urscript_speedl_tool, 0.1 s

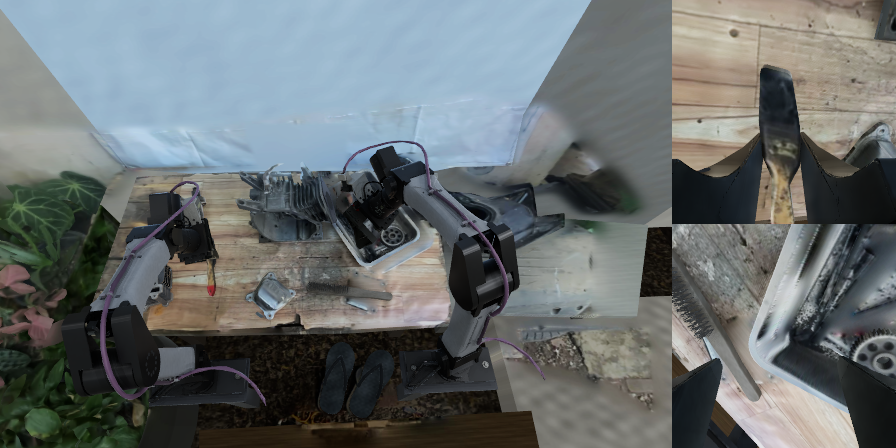R 82 809 443, -48 87 3, 55 28 79, 86. L -330 840 398, 11 89 45, 97 -20 15, 26. Camera 925, 0 86 51, 100 0 0

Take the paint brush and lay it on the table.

speedl(in_tool([-0.016, 0.063, 0.009, -0.17, -0.22, -0.23]), a=5) # right
rq_move(0) # right
speedl(in_tool([0.024, -0.064, 0.048, 0.27, -0.07, 0.16]), a=5) # left
rq_move(222) # left
